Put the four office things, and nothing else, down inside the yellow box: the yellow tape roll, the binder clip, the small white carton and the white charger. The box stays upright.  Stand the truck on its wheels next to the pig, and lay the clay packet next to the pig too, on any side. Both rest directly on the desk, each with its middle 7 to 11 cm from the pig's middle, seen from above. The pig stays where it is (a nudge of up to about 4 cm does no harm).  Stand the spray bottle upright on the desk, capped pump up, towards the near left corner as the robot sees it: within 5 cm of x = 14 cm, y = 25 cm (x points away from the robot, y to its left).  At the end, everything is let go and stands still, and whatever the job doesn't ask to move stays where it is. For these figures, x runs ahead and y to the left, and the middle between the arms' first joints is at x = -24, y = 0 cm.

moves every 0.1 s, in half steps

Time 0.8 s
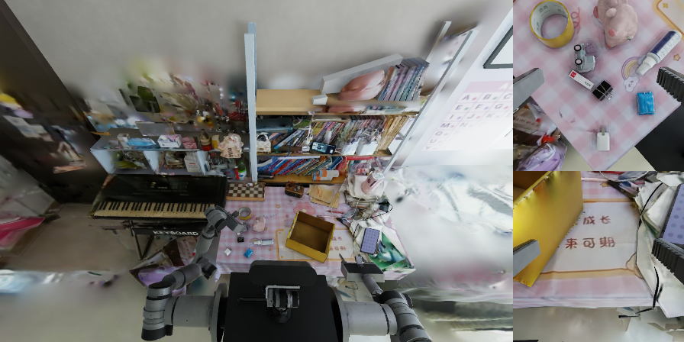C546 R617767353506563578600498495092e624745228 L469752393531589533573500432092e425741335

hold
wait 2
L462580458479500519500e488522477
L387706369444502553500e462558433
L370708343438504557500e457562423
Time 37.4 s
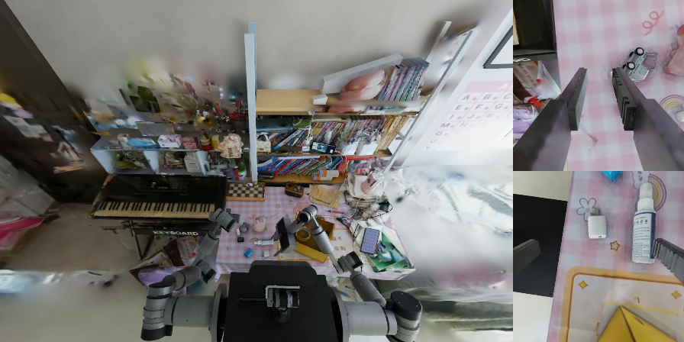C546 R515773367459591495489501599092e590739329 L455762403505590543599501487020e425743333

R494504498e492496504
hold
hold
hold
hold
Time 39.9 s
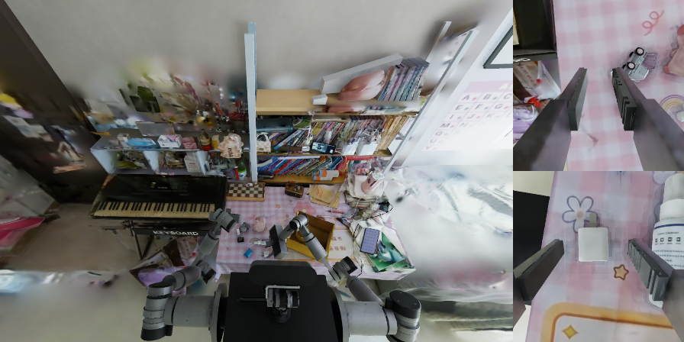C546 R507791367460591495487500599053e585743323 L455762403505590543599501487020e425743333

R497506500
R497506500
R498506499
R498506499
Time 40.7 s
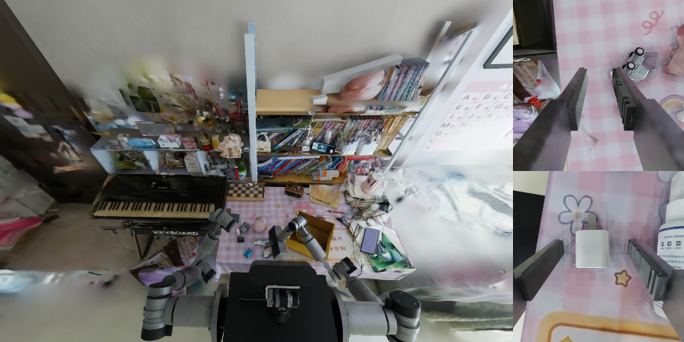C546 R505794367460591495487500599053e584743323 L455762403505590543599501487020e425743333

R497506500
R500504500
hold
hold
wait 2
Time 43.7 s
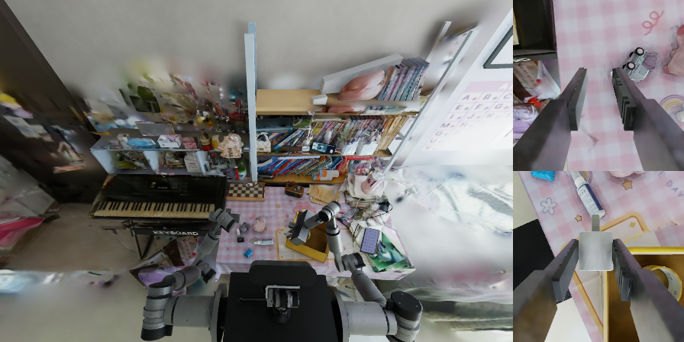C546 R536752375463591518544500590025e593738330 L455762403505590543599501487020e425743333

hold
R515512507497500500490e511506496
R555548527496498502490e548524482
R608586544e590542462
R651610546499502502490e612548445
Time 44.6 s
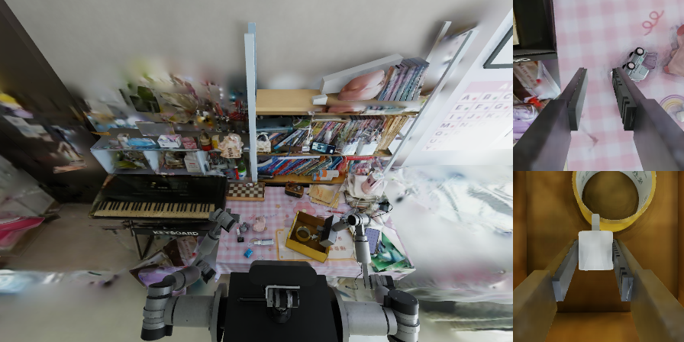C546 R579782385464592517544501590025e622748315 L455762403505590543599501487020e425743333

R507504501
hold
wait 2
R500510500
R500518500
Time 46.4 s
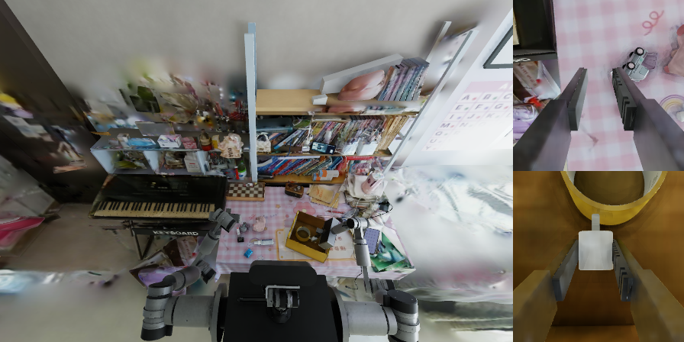C546 R580790386463591517544501590025e623750311 L455762403505590543599501487020e425743333

R500506500
R500508500
R500508500
R500506500
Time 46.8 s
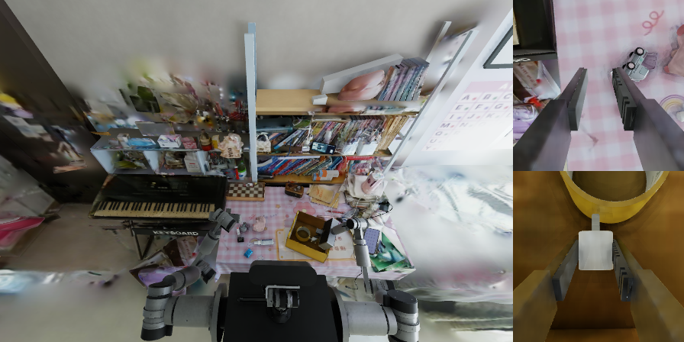C546 R580791386463591517544501590025e622751310 L455762403505590543599501487020e425743333

R500506500
R500506500
R500506500
R500504500
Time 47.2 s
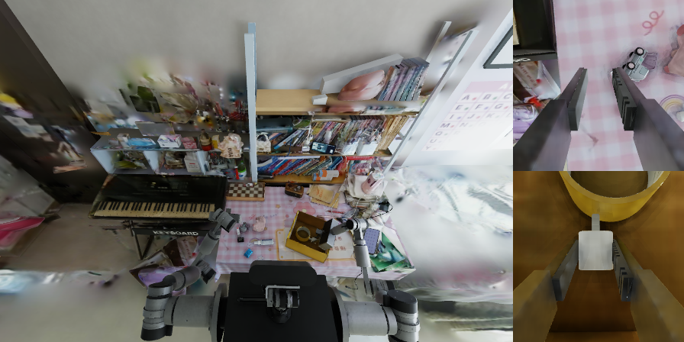C546 R580793386463591517544501590025e622751310 L455762403505590543599501487020e425743333

hold
hold
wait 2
R500500500501500498540
R501500498501500498540
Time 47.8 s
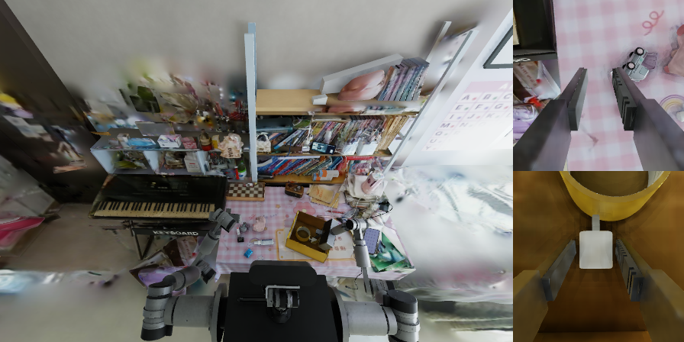C546 R580793386464592517544500590040e622751310 L455762403505590543599501487020e425743333

R501500498500500500532
R500500500500500500519
R505486497500500500506
R512472494
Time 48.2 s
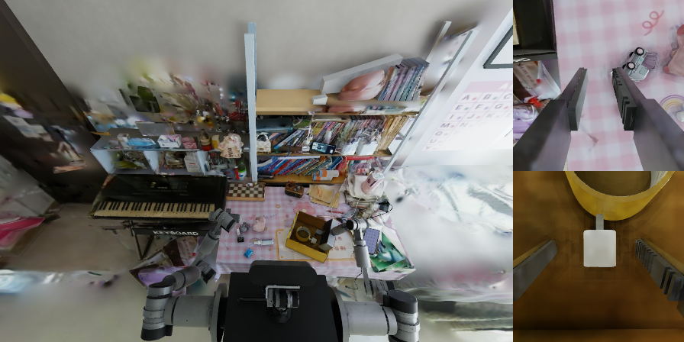C546 R580791385464592517543500590066e623750310 L455762403505590543599501487020e425743333

R520450491
R529432487
R533420485501484496500
R534414484501468493500
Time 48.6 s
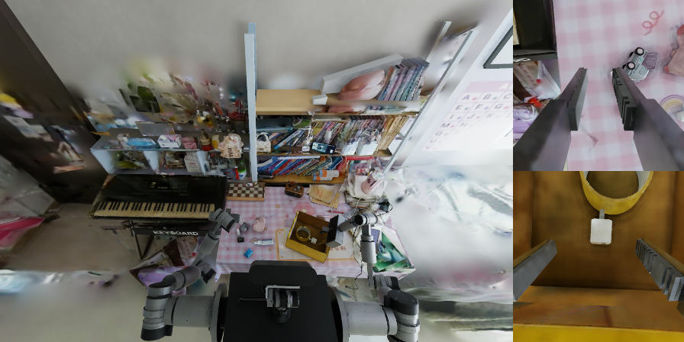C546 R586776382464592514535500594066e627746316 L455762403505590543599501487020e425743333

R530418488502464491500
R523424491502464491500
R511456496501482496500
R502490501
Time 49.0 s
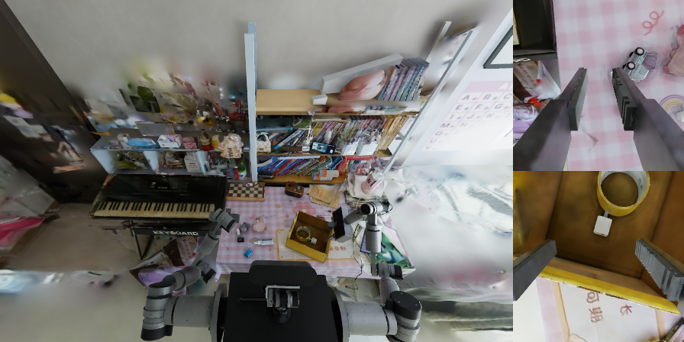C546 R590763380466594509517497599066e630737325 L455762403505590543599501487020e426744332

R500502500
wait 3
L525550469486490499500e531514478
L575634401462472500500e587532434
L585638383459472503500e595530425
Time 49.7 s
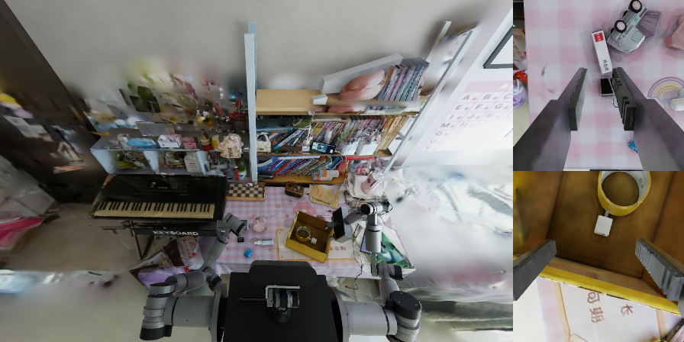C546 R590764380466594508517497599066e630738325 L465779391501596527600499500020e435747326

L542562439480490502500e546512463
L510510488
hold
hold
hold
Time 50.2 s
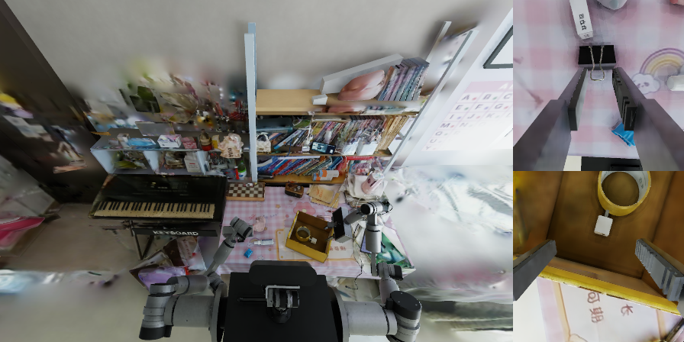C546 R590764380466594508517497599066e630738325 L469784385500598521600500502020e440748322

L500500500500500500540
L500500500500500500540
L498500499500500500534
L500500500500500500521
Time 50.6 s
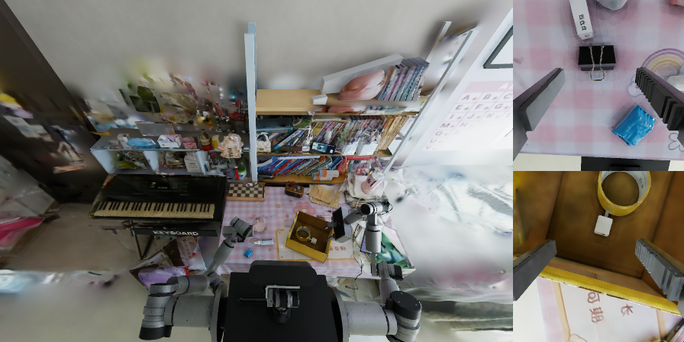C546 R590764380466594508517497599066e630738325 L469784385500598521600500502061e440748322

L500500500500500500507
hold
hold
hold
L499508504
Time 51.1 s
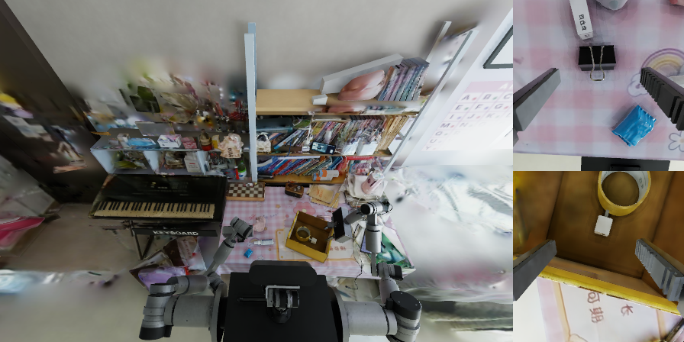C546 R590764380466594508517497599066e630738325 L469784386500598521600500502065e440748322

L496516507500498500500
L498510506
L499510504
L498514506
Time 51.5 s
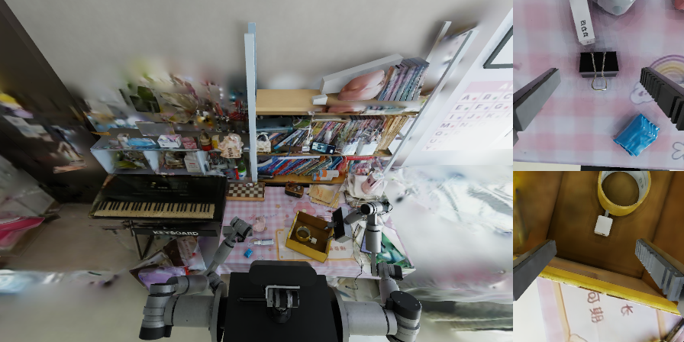C546 R590764380466594508517497599066e630738325 L468786387500598522600500503065e439749321

L497510503
L499510502500498500500
L500512503
L499512504
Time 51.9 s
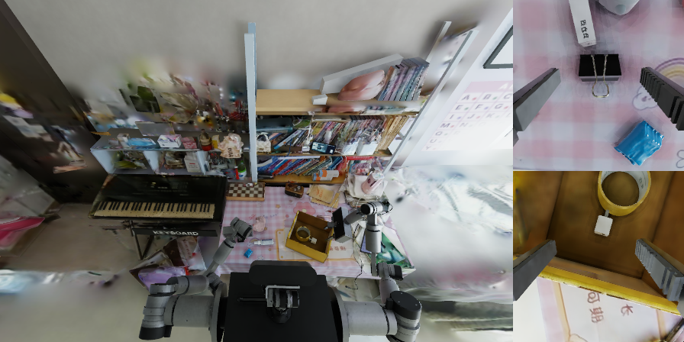C546 R590764380466594508517497599066e630738324 L468789388499598522600500504065e439749321

L500508503
L499508502
L499510502
L500508500
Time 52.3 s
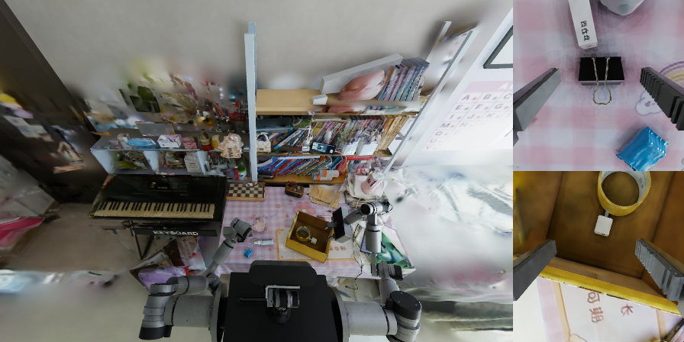C546 R590764380466594508517497599066e630738324 L468791389499598522600500504065e438750321

L502506501
L500508503
L499506502
L500506500
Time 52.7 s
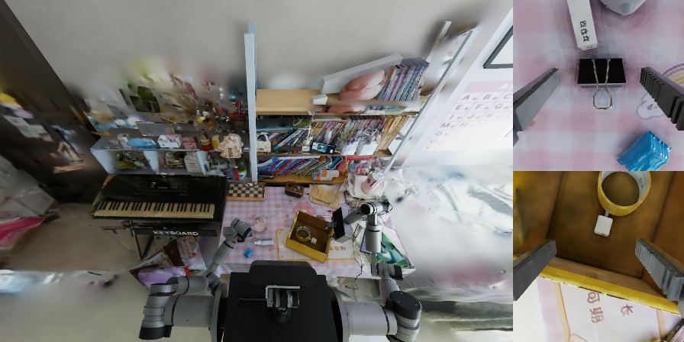C546 R590764380466594508517497599066e630738324 L468792389499598522600500504065e438750320

L500506500
L499504502
L499504502
L500504500
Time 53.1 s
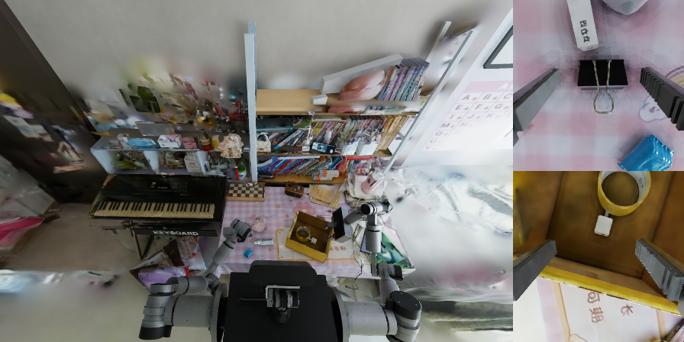C546 R590764380466594508517497599066e630738324 L468793389499598522600500504065e438750320

L500504500
L502506501
L502506501
L499504502
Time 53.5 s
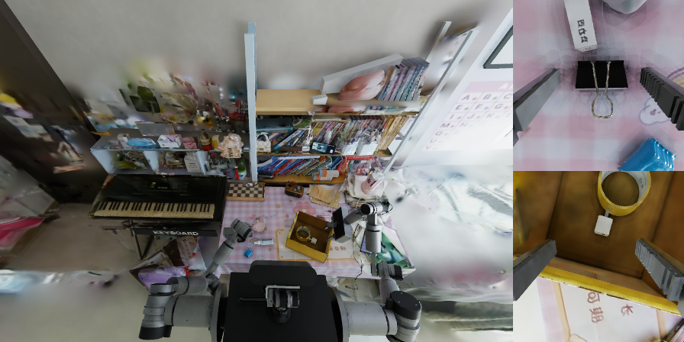C546 R590764380466594508517497599066e630738324 L468794390499598522600500504065e437750320

L499504502
L500504500
L500504500
hold
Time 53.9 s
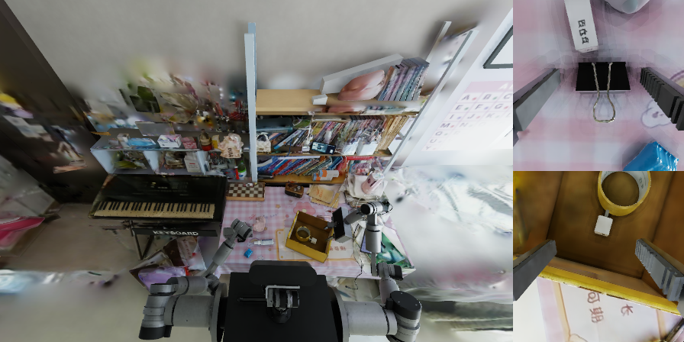C546 R590764380466594508517497599066e630738324 L468795390499597522600500504065e437750320

hold
hold
hold
L500500500500498500460
L500500500500498500460
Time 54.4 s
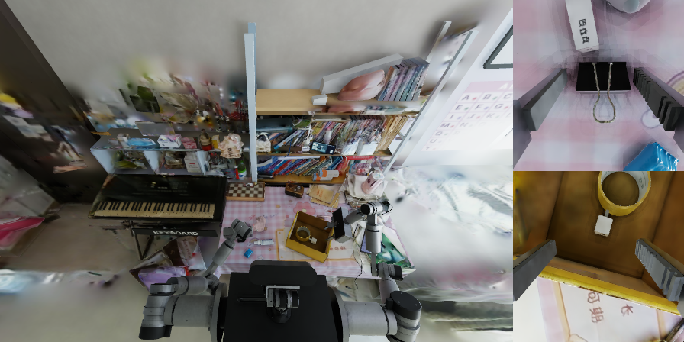C546 R590764380466594508517497599066e630738324 L468795390499598522600500505048e437750320

L500500500500500500467
L500500500500500500480
L500500500500500500483
L500500500500500500483
L500500500500500500483
L504484498
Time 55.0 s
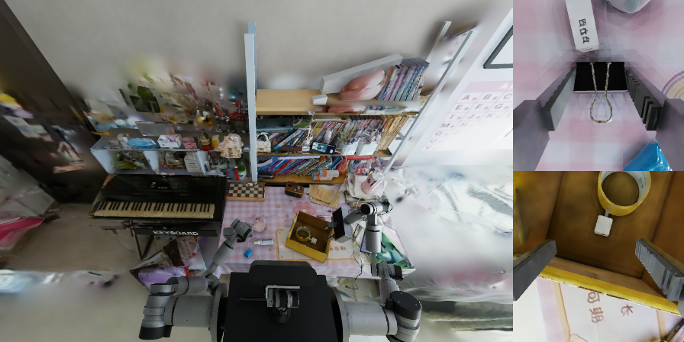C546 R590764380466594508517497599066e630738324 L467795389499598522600500505039e437750320

L509470495
L530452488500516500490
L545440483500532500490
L557436477500536500490
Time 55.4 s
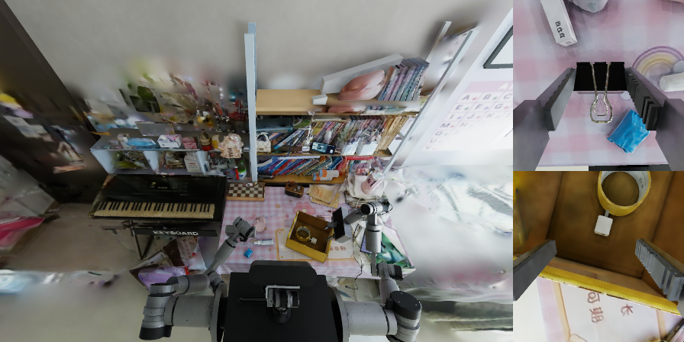C546 R590764380466594508517497599066e630738324 L474784386502598521599501490039e441747323

L567436472500536500490
L572438469500538500490
L572440469500538500490
L567446472500536500490
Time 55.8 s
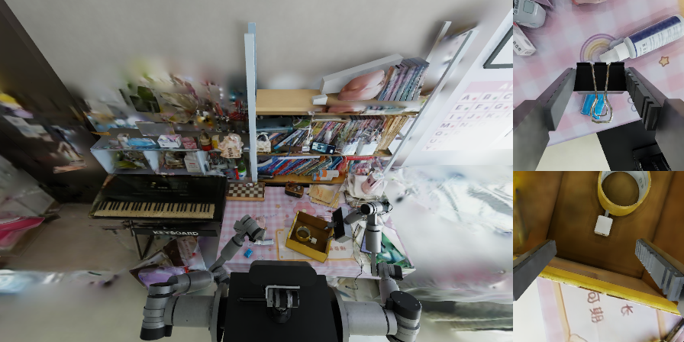C546 R590764380466594508517497599066e630738324 L490771379508598520592500462039e448741327

L563452474500536500490
L534474487501520498490
L507494498
hold
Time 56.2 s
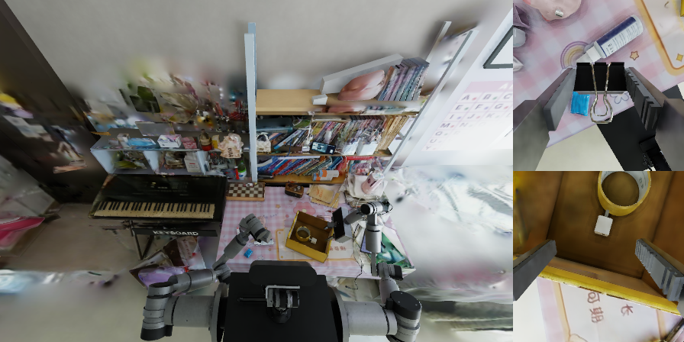C546 R590764380466594508517497599066e630738324 L497766377511598519587500450039e452738328

hold
hold
L518512497499510502490e501500498
L558548486499536502490e503506490
L595586469500560500490e505516478
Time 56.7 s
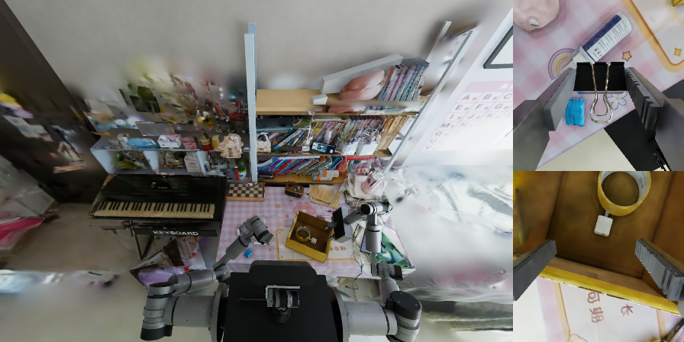C546 R590764380466594508517497599066e630738324 L505774375513598517576501435039e452739327

L607606451500568500490e506518474
L595600443498560499490e506514477
L560566458498538499490e505510484
L522526482500514500490e502504494
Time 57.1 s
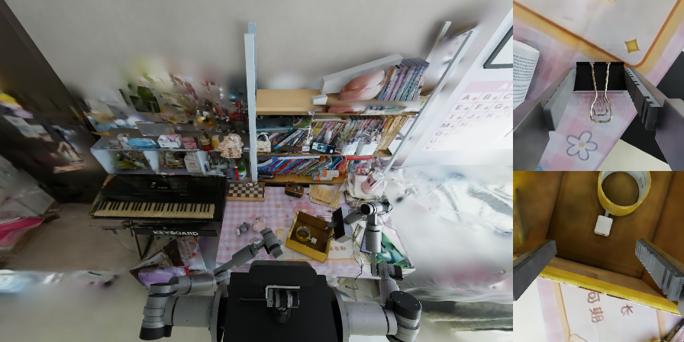C546 R590764380466594508517497599066e630738324 L521791365519598510547500412039e453742323

L504504495
hold
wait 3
L500502500
L500506500
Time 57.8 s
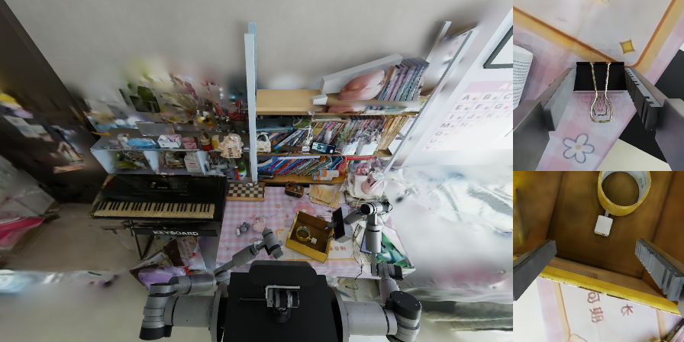C546 R590764380466594508517497599066e630738324 L522791365519598510546500411039e454742323

L500506500
L500504500
L500504500
L500504500
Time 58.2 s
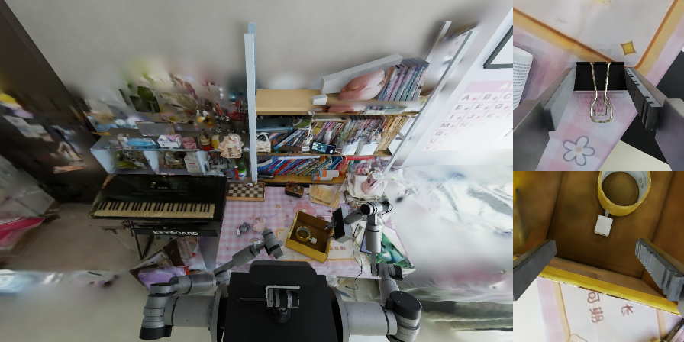C546 R590764380466594508517497599066e630738324 L522792365519598510546500411039e453742322

L499506502e509504486
L500506500e509504486
L501506498
L500504500
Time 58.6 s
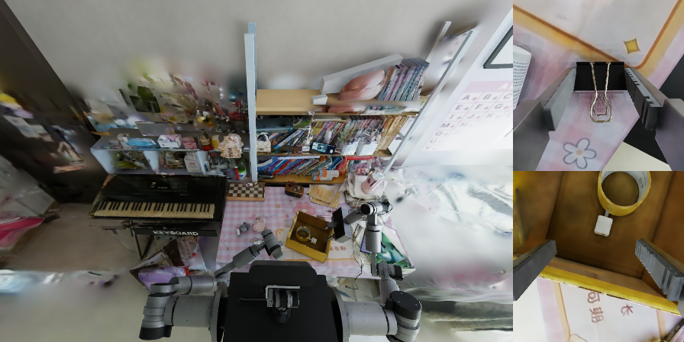C546 R590764380466594508517497599066e630738324 L522793365519598510546500411039e454743321

L500504500
hold
hold
hold
hold
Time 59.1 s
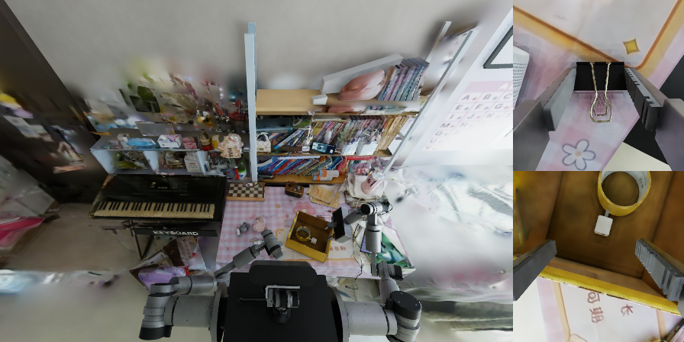C546 R590764380466594508517497599066e630738324 L522793365519598510546500411039e454743321

L500500500500500500540
L500500500500500500540
L500500500500500500532
L500500500500500500519
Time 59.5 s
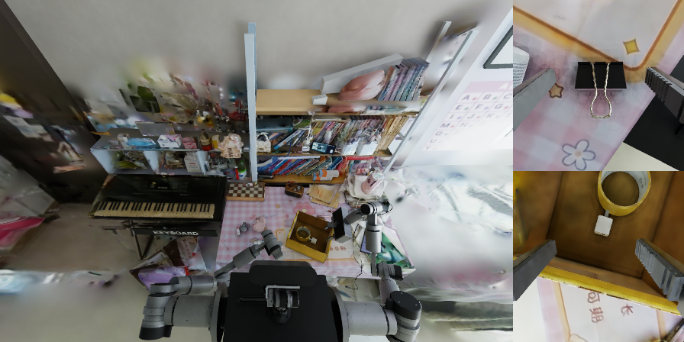C546 R590764380466594508517497599066e630738324 L522793365519598510546500411076e454742321

L497482497500500500506
L494466498
L478446505496510507500
L463426514493518515500
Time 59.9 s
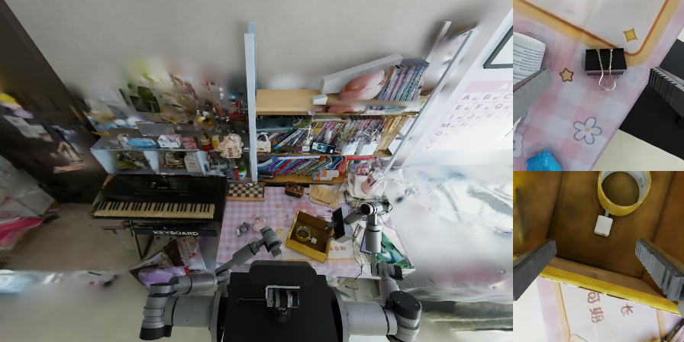C546 R590764380466594508517497599066e630738324 L518785366515599507542501409079e455739324

L449420528495520516500
L438422538495520516500
L439432540495520516500
L442442540495520516500
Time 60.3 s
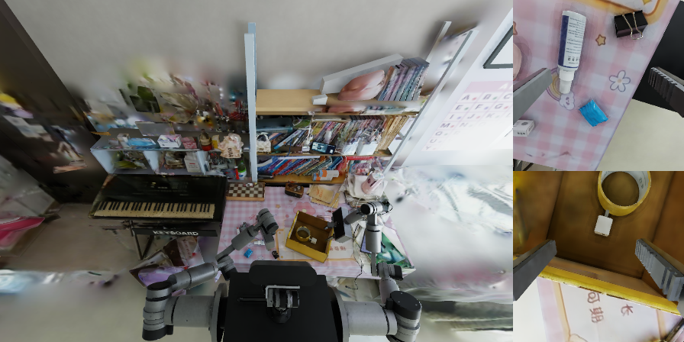C546 R590764380466594508517497599066e630738324 L505770373503600501526500404079e456728335

L468470523498512509500
L494492508e491490514
Le494496508
hold
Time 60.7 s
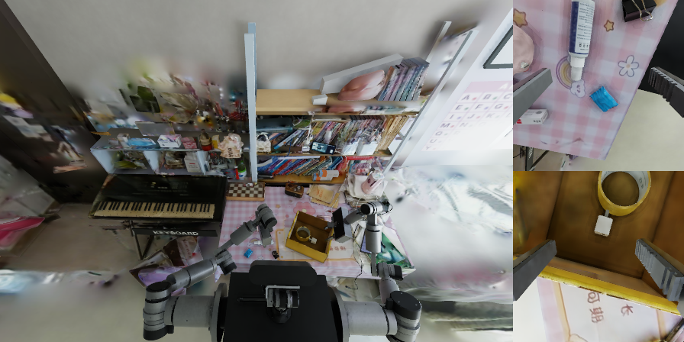C546 R590764380466594508517497599066e630738324 L502768375501600500523500403079e454725339

hold
hold
L482512516e486502507
L430542557496500502500e447512521
L370568596e405516534
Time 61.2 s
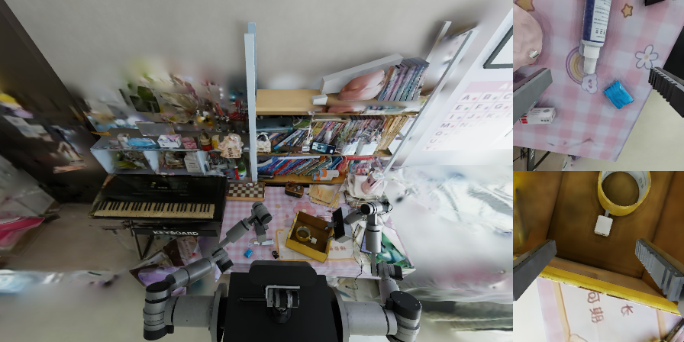C546 R590764380466594508517497599066e630738324 L492774383501600499522499403079e447726342

L334570615e380516533
L334554605503498500500e386508526
L384530566e425504513
L451510525e471502504
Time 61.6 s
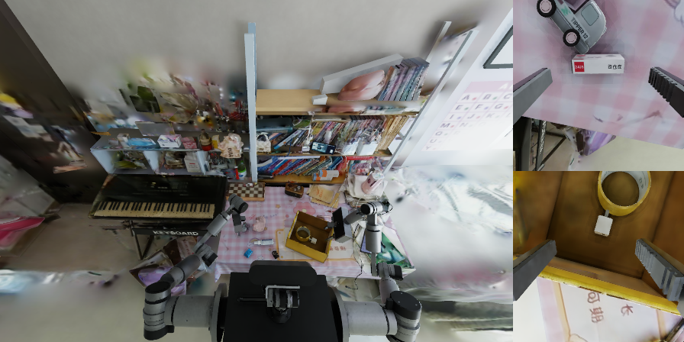C546 R590764380466594508517497599066e630738324 L463784401500600500523500403079e428728347

L493502505
hold
hold
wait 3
L500508500
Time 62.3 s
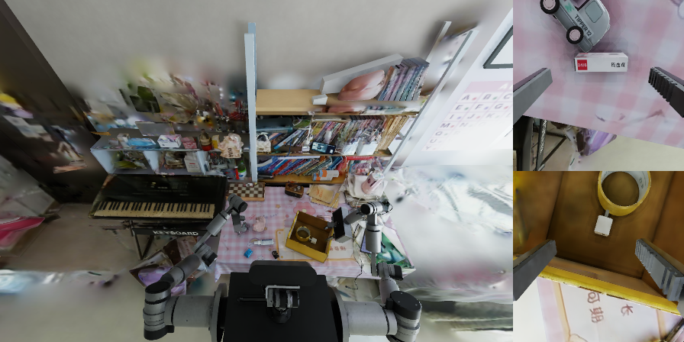C546 R590764380466594508517497599066e630738324 L463784401500600500523500403079e428728347

L500518500
L500520500
L501518498
L503516500
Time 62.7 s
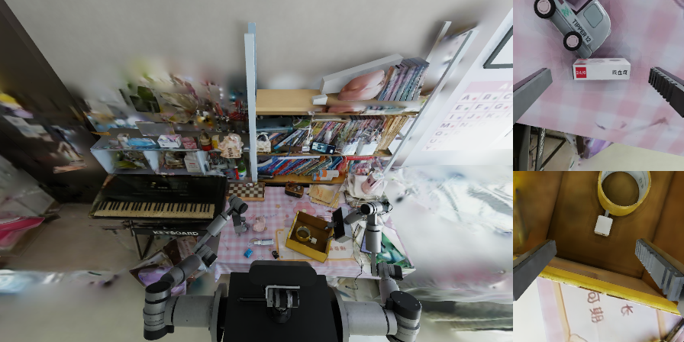C546 R590764380466594508517497599066e630738324 L464787402501600500523500403079e428729346

L500514500
L500512500
L501512498
L501510498
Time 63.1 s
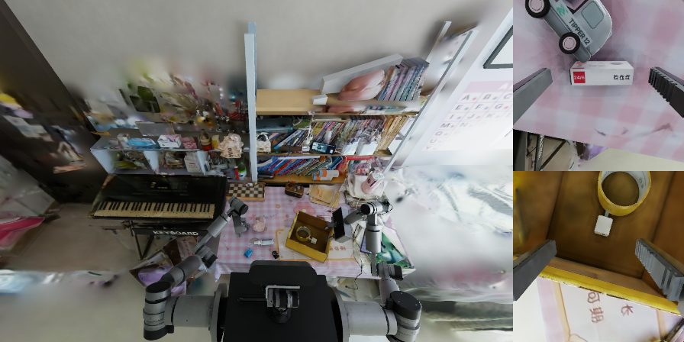C546 R590764380466594508517497599066e630738324 L464790402501600500523500403079e428729346

L500510500
L500508500
L500508500
L500508500
